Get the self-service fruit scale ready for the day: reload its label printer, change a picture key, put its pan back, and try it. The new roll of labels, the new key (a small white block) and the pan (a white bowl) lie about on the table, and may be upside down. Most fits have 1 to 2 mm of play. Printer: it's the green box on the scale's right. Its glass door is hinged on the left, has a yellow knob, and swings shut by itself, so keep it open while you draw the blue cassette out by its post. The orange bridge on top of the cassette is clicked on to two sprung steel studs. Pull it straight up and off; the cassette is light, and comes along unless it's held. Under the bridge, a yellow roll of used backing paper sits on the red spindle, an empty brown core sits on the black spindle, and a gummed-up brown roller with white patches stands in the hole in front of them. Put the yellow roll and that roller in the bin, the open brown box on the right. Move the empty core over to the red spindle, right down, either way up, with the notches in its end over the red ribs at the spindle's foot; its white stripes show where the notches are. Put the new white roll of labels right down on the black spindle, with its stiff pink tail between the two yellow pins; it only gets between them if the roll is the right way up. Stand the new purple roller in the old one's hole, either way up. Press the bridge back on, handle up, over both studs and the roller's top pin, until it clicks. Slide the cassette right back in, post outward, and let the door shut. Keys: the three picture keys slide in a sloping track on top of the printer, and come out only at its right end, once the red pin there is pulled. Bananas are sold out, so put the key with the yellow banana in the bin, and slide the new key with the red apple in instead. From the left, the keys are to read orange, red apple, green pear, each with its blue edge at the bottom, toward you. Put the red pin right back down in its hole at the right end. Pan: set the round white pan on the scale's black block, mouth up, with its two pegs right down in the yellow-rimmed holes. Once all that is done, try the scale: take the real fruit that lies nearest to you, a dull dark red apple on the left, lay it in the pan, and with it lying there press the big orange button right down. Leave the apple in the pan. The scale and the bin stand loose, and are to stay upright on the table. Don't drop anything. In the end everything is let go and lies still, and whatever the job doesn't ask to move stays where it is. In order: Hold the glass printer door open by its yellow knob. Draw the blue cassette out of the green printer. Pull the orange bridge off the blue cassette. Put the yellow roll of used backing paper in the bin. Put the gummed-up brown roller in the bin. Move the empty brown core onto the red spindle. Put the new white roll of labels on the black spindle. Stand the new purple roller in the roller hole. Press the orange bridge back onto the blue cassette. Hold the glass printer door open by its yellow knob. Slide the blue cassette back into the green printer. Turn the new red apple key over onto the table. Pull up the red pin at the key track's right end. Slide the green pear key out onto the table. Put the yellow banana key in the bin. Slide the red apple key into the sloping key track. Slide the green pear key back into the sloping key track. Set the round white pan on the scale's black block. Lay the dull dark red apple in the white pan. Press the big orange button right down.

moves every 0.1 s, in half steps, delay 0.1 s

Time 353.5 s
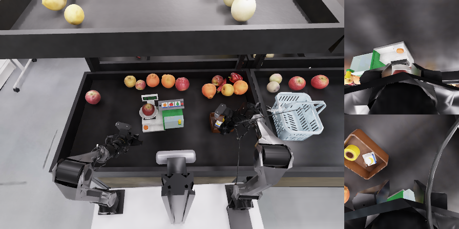C557 R558721374473594519441499420043 L443734369520573566404501527039

hold
hold
hold
hold
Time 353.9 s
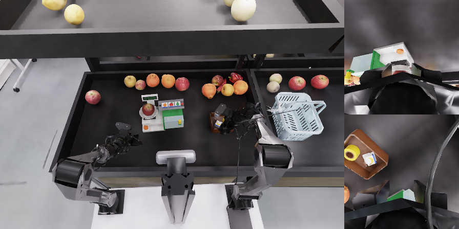C557 R558721374473595519441499420043 L443734369520573566404501527039

hold
hold
hold
hold
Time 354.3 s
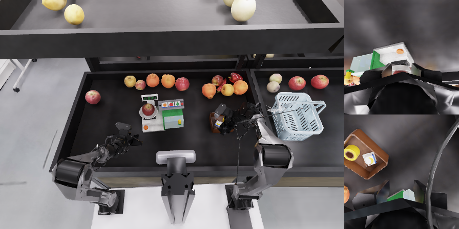C557 R558721374473594519441499420043 L443734369520573566404501527039

hold
hold
hold
hold
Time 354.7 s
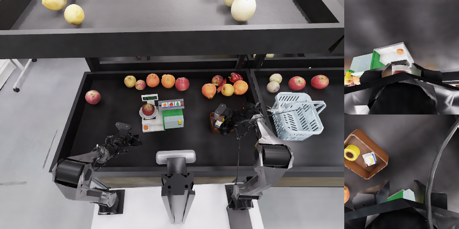C557 R558721374473594519441499420043 L443734369520573566404501527039

done
